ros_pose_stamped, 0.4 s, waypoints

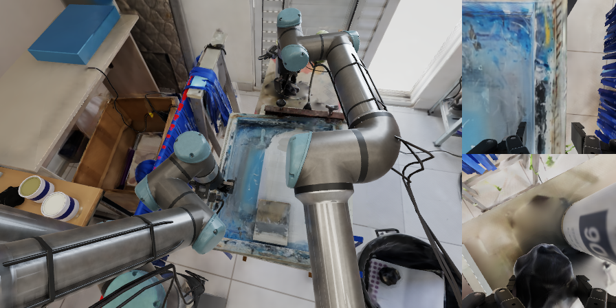R 852 72 31, 8 -5 -100, 86 -49 9, 71. L 341 236 29, 7 1 -100, -8 100 0, 57. Camera 58 16 775, 49 24 -84, 25 -96 -13
right_pose: {position: {x: 0.8516, y: 0.0716, z: 0.0307}, orientation: {x: 0.864, y: 0.502, z: 0.023, w: 0.042}}
right_gripper: {position: 0.0708}
left_pose: {position: {x: 0.3405, y: 0.2357, z: 0.0289}, orientation: {x: -0.039, y: 0.999, z: 0.003, w: 0.036}}
left_gripper: {position: 0.0567}

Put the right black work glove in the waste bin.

right_pose: {position: {x: 0.7589, y: 0.0591, z: 0.1340}, orientation: {x: 0.894, y: 0.445, z: 0.019, w: 0.046}}
right_gripper: {position: 0.0310}
left_pose: {position: {x: 0.3405, y: 0.2356, z: 0.0287}, orientation: {x: -0.039, y: 0.999, z: 0.003, w: 0.036}}
left_gripper: {position: 0.0565}
